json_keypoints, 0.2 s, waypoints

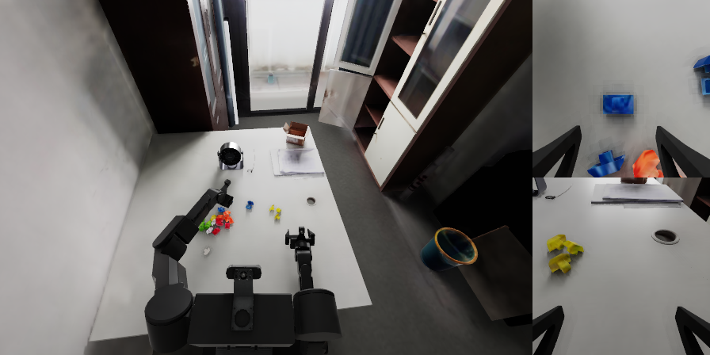R 437 -235 61, 93 0 -36, 1 -100 2, 99. L 631 161 60, 40 -21 -89, -47 -88 0, 67. Camera -98 -53 1158, 63 -1 -77, -1 -100 1
{"right": {"points": [325.6, -235.3, 104.3, 437.0, -175.8, 59.5, 437.9, -295.2, 62.3]}, "left": {"points": [582.9, 185.8, 167.2, 610.2, 122.2, 60.0, 651.2, 198.8, 60.2]}}

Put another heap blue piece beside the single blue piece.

{"left": {"points": [583.8, 184.7, 165.2, 610.8, 121.0, 57.8, 651.8, 198.4, 57.9]}}
